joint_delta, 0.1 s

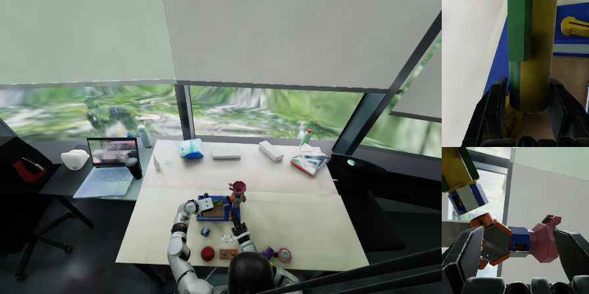R joints -34 -21 58 -14 -83 40 9, 340 30 177, 88 43 22, -29 10 95, 59. L joints -65 45 -48 58 -22 -16 -54, 422 136 82, 49 -63 -60, -87 -29 -41, 29. Camera -73 66 1016, 70 4 -71, 6 -100 0

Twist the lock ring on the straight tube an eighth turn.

R475543536617395539507501 L495501498500503499500471
